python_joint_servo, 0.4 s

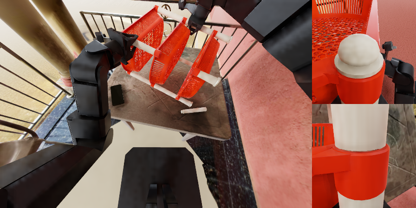R joints -83 19 68 -44 -51 36 71, 793 -165 275, 42 3 -91, 80 -49 36, 21. L joints 28 -9 -7 119 93 54 -31, 620 107 317, 81 -58 -7, -3 -16 99, 23. Torso joints 114. Base. Camera 216 24 511, 50 1 -87, 0 -100 -1
right.servo_j([-1.448, 0.327, 1.184, -0.773, -0.895, 0.637, 1.244])
right.gripper.move(0.021)
left.servo_j([0.483, -0.157, -0.119, 2.069, 1.625, 0.947, -0.544])
left.gripper.move(0.023)
torso.move(0.114)
base.move(0.000, 0.000, 0.000)

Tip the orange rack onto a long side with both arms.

right.servo_j([-1.464, 0.288, 1.224, -0.715, -0.880, 0.720, 1.253])
right.gripper.move(0.000)
left.servo_j([0.372, -0.084, -0.086, 2.116, 1.620, 0.935, -0.481])
left.gripper.move(0.000)
base.move(0.000, 0.000, -0.001)
